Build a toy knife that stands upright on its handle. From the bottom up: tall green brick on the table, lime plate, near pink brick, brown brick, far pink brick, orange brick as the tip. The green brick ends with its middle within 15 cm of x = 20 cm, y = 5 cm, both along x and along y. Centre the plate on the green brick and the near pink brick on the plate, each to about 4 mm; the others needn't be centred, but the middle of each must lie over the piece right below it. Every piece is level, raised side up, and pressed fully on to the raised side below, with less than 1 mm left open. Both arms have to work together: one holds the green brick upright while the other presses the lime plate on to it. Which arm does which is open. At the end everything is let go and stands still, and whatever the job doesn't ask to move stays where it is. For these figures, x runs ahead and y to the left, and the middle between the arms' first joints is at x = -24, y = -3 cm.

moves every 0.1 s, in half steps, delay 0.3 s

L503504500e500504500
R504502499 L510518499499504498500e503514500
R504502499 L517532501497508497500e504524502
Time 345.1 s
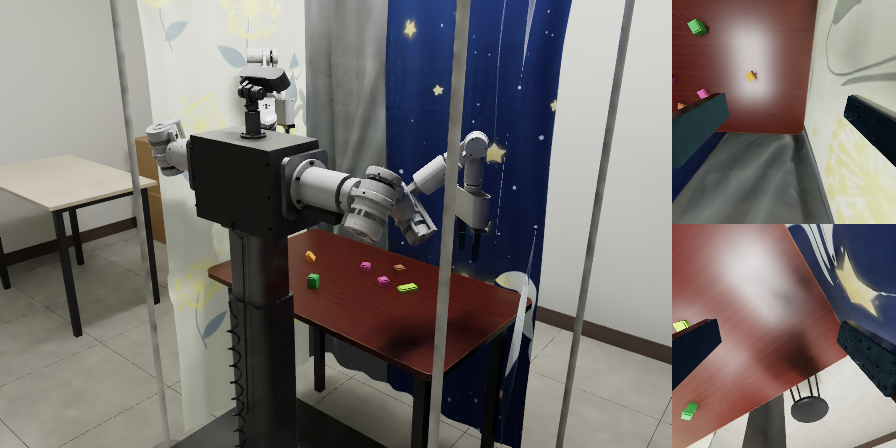C520 R593671643499600495518495402094e544634645 L444625780499600498424501565094e441590733

L524548501496512495500e504538502
L530562501496516493500e506550500
L534576500496518493500e507562499
L539588496497520490500e505572496
L542596494495522488500e505580493
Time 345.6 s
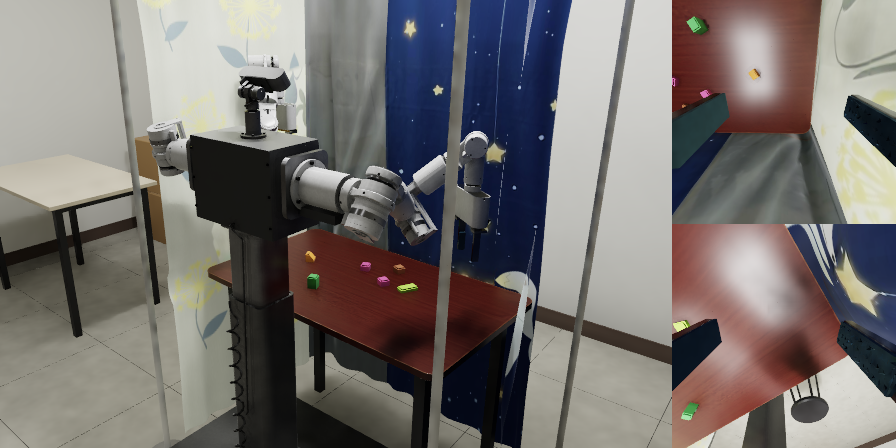C520 R593671643500600495518495402094e544634645 L448632781503600497428504569094e442597733

L543604490497522487500e499588490
L544610484498524486500e496596483
L543614477499526483500e493600477
L542616470499528483500e487602469
L539616462500528482500e480604464
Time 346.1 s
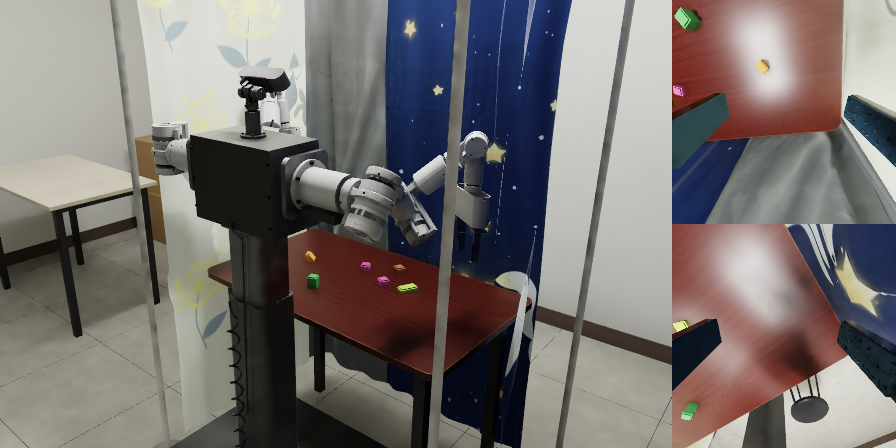C520 R593671643500600495518495402094e544634645 L458655780513599495443512582094e442616731

L534612453500528479500e475606455
L530608443500526479500e469602448
L528602434502526477500e464598442
L525594427503528476500e457594434
L521582419503526476500e454586429
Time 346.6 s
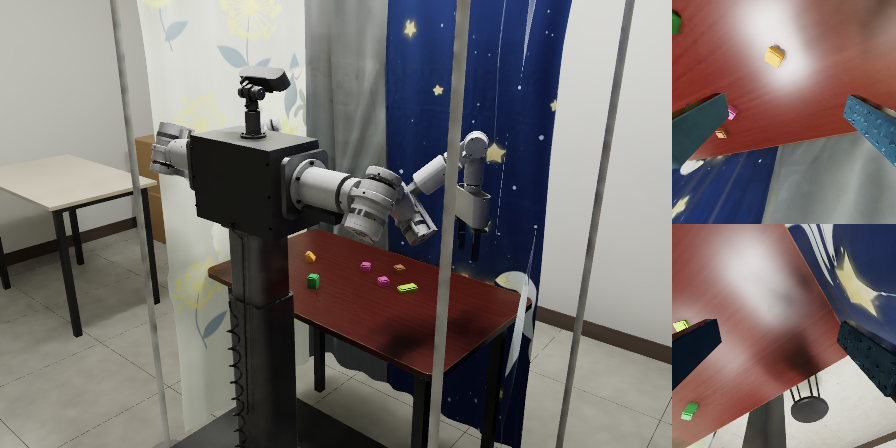C520 R593671643500600495518495402094e544634645 L468683772530595492468518593094e438643722

L516572413502524475500e450578425
L512560409504524473500e447568422
L508548404504524473500e445560419
L506534401502522475500e443550420
L504522402502520475500e443542420
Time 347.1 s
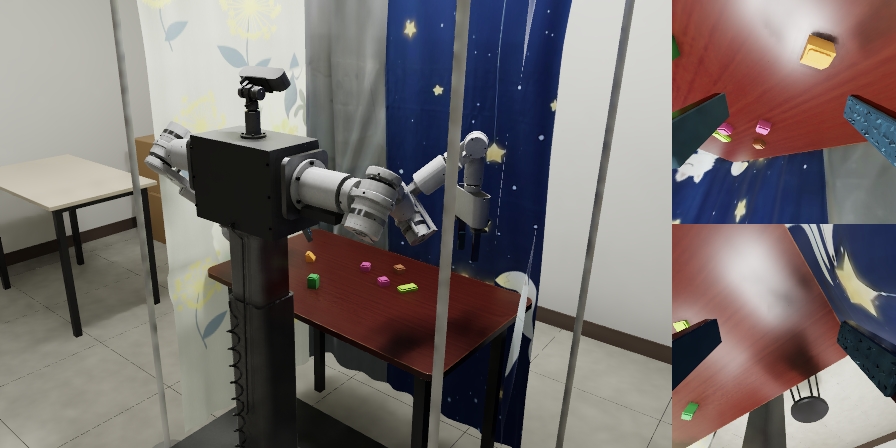C520 R593671643500600495518495402094e544634645 L475703754548587488496516599094e427665705

L500512403502518475500e443532420
L497502406502516475500e446524423
L496494412501514476500e448516426
L496488417500512479500e453510432
L495484426502510480500e457506440
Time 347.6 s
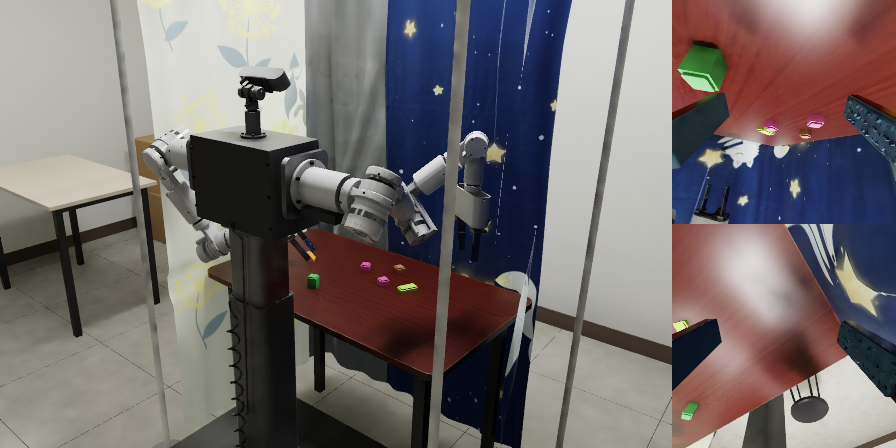C520 R593671643500600495518495402094e544634645 L476709730565573481519509598094e412676685

L493482436500508482500e462502446
L493484445498506486500e468498456
L495486457498506488500e476498465
L495490470498504491500e482498476
L497494481e489498483
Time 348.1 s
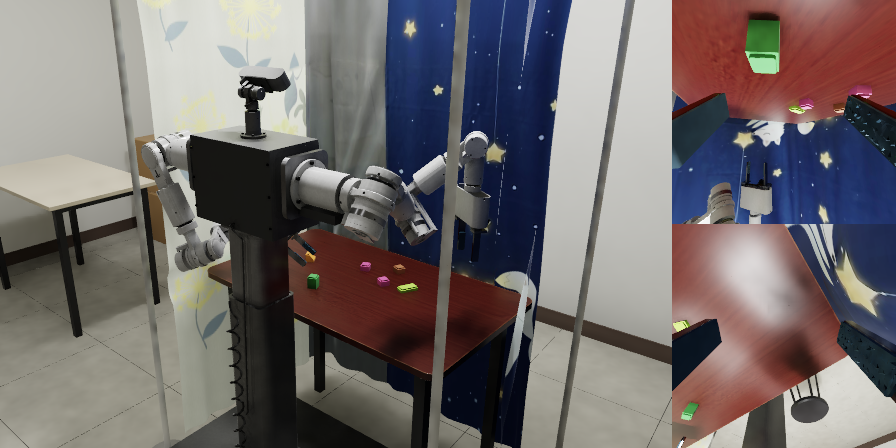C520 R593671643499600495518495402094e544634645 L475704711576561476529501596094e401679669

L497500490e495498491
L498502494
L500504497
L500504497
L497504497
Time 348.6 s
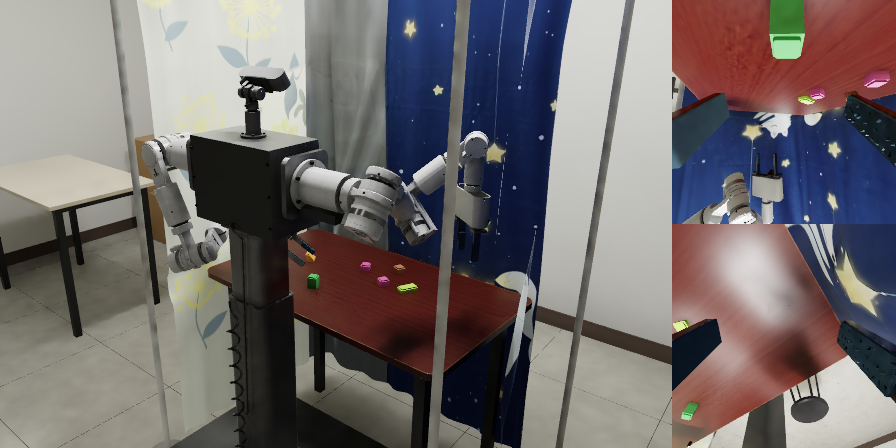C520 R593671643499600495518495402094e544634645 L475701706578557474532499595094e398678665

L497504497
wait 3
L502512499502500499460
L504524499502500499460
L504528499500498500468e463516502
L504528499500498500481e452520509
L502530499500500500494
L504528499
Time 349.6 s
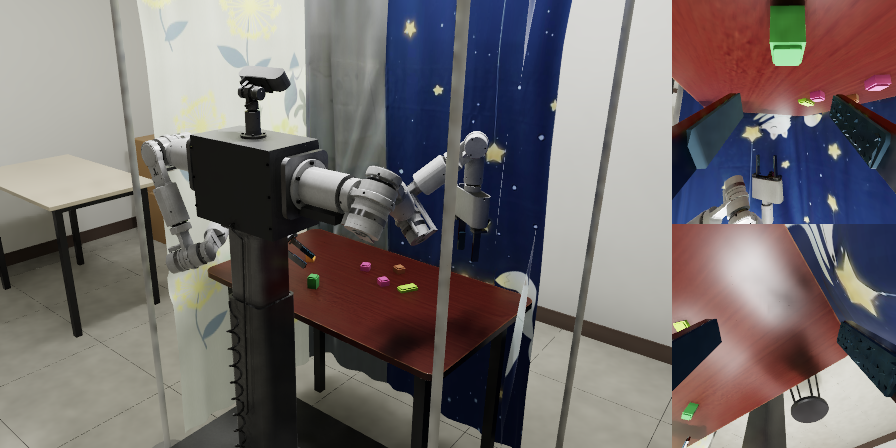C520 R593671643499600495518495402094e544634645 L476704706579556475531499595065e396679664

L506526498e465514508
L504528499e455518512
L502530499501498502500
L503528500
L502516499e464514517
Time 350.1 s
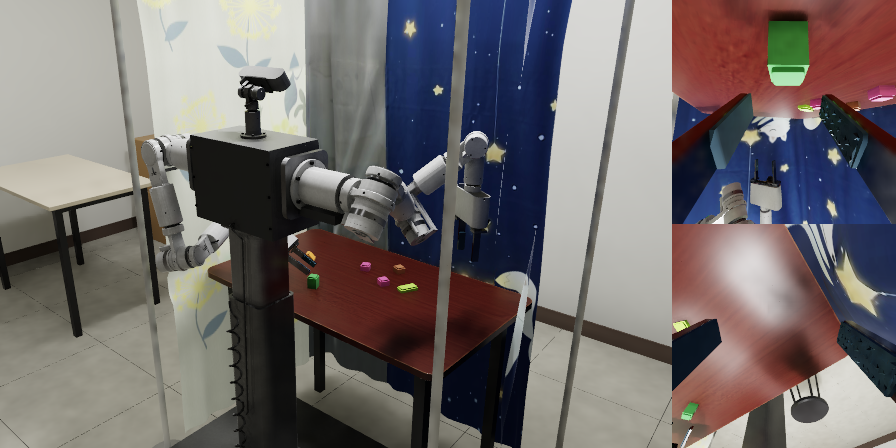C520 R593671643499600495518495402094e544634645 L477712705579556475531499595054e387682665

L502514499e455518525
L498522501
L500522500
L500520500
L500516500e473510518
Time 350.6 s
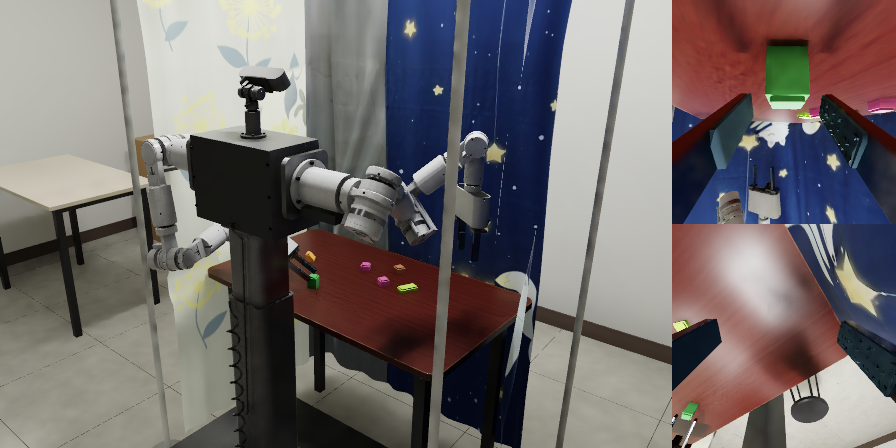C520 R593671643499600495518495402094e544634645 L478717705579556476530499596054e379685668

L500514500e470510520
L497516503
L498514501
L500512500
L500510500
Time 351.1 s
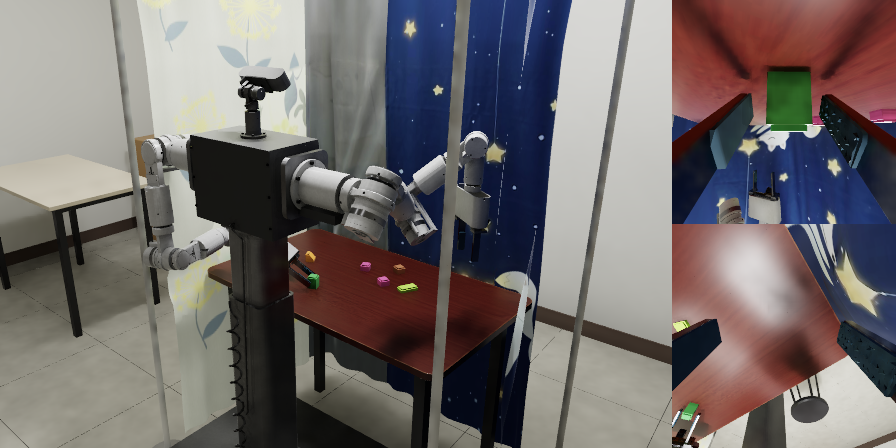C520 R593671643499600495518495402094e544634645 L478722705579556476530499595054e375686670

L500508500e483506511
L500506500e480506514
L500504500500500500460
L500502500500500500460
L500500500500500500460
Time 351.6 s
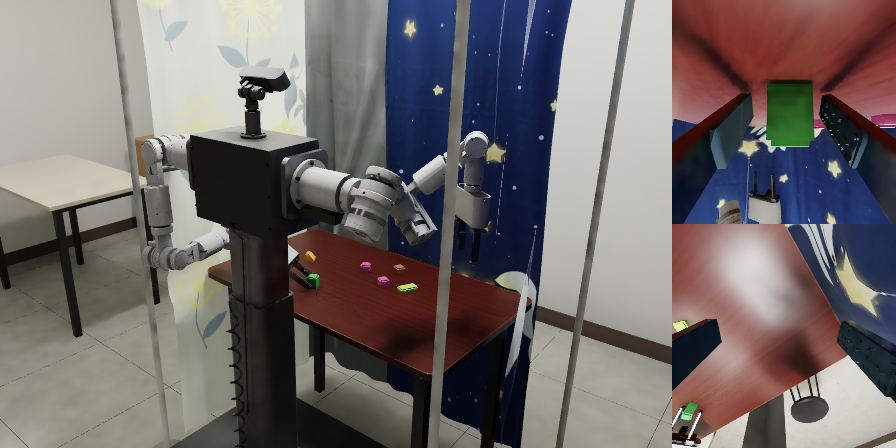C520 R593671643499600495518495402094e544634645 L478725705579556476530499595054e373686671

L500500500500500500470
L500500500500500500470
L500500500500500500470
L500488500
L500476500
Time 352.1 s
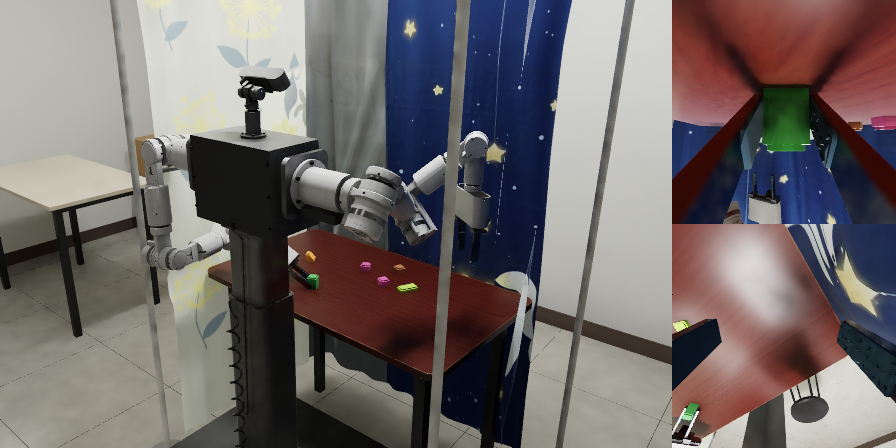C520 R593671643499600495518495402094e544634645 L478725705579556476530499595031e372687671

L500478500
L500490500
hold
hold
hold
L505502512e516500500
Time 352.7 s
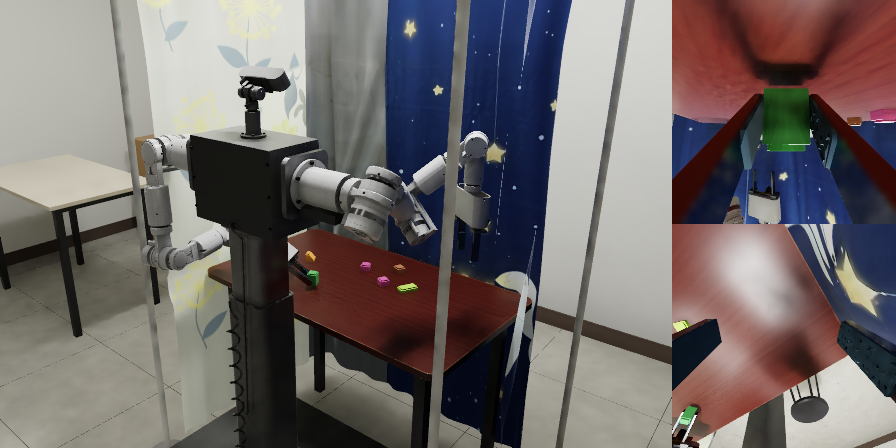C520 R593671643499600495518495402094e544634645 L478722705579556476530500595031e373687672

L518506540506498500490e554494502
L532510560508498501490e594486500
L540512547504502502490e618474500
L544506518497506500490e621464500
L542500491493510498490e599462500
L529496481493508498490e562472500
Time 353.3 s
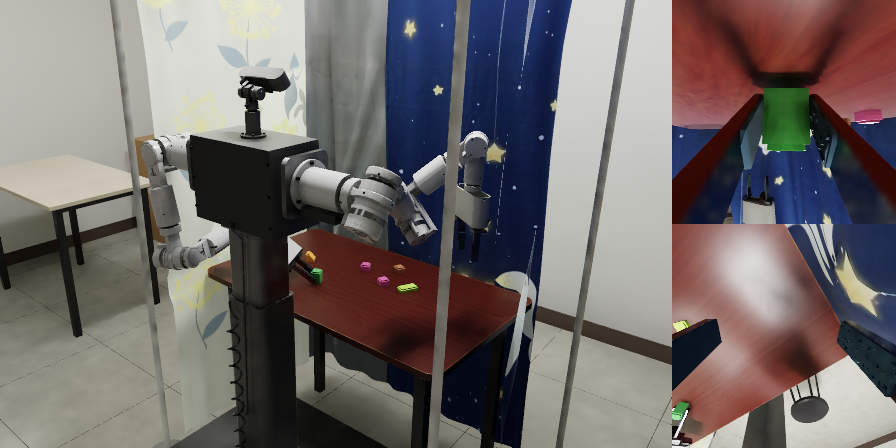C520 R593671643499600495518495402094e544634645 L482724714579558478529496595031e385685672

L512496490e526488499
hold
hold
hold
hold
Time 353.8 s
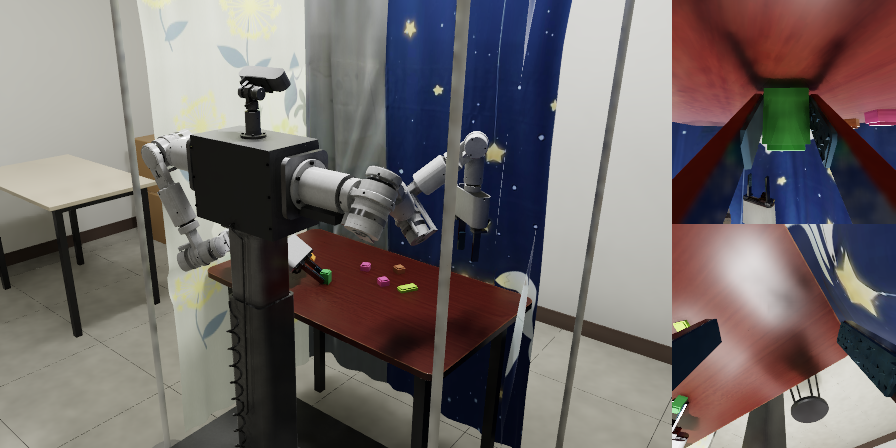C520 R593671643499600495518495402094e544634645 L489724713578556472534499594031e403679671

L500502500
L500504500
L500506500e473516512
L500506500e464522517
L498506501
hold
Le482510510
Le482510510
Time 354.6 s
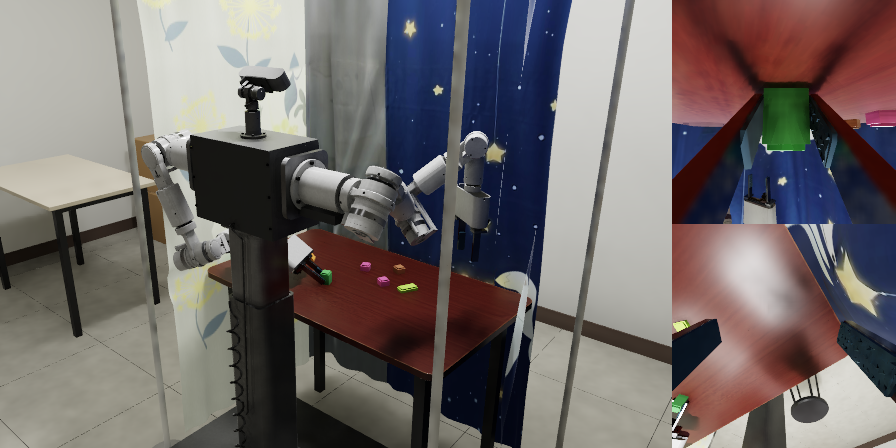C520 R593671643499600495518495402094e544634645 L489725713578556472535498594031e400681673

L498504501
hold
hold
hold
hold
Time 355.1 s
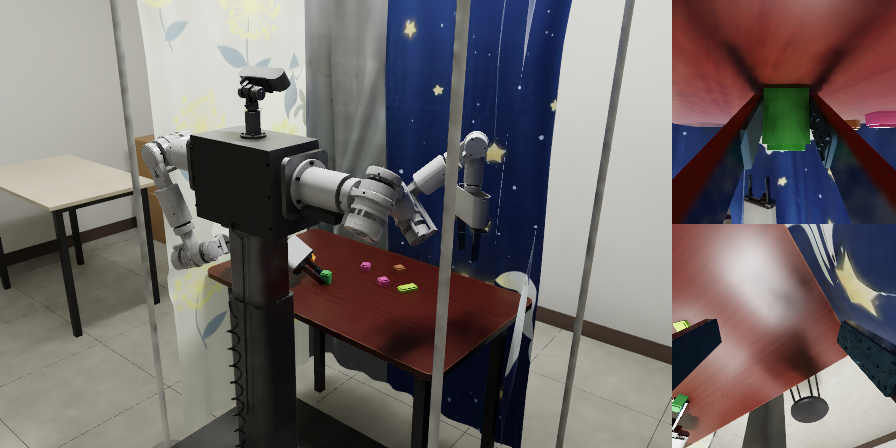C520 R593671643499600495518495402094e544634645 L489725713578556472535498594031e397682674

hold
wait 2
R503500500e500502500
R510500505498500494500e499506498
R519500510494502487500e495514497
R529500515492502481500e494520492
